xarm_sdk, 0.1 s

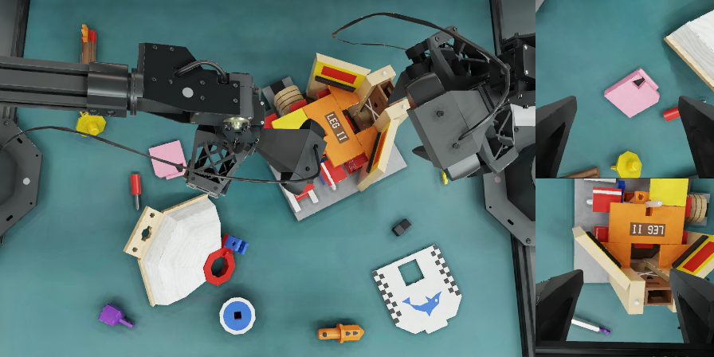R 23 -167 256, 2 40 -92, 84 49 23, 61. L 19 67 132, 0 15 -99, -94 35 5, 70. Camera -158 14 784, 21 -3 -98, 0 -100 3
right.set_servo_cartesian([22.6, -167.2, 256.5, 165.9, -19.3, 124.9])
right.set_gripper_position(730)
left.set_servo_cartesian([18.7, 66.5, 132.0, 177.0, 8.1, -110.7])
left.set_gripper_position(833)

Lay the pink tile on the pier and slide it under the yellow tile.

right.set_servo_cartesian([22.2, -169.7, 252.3, 166.3, -18.9, 124.8])
right.set_gripper_position(729)
left.set_servo_cartesian([37.7, 100.0, 104.9, 176.5, 15.6, -91.9])
left.set_gripper_position(837)
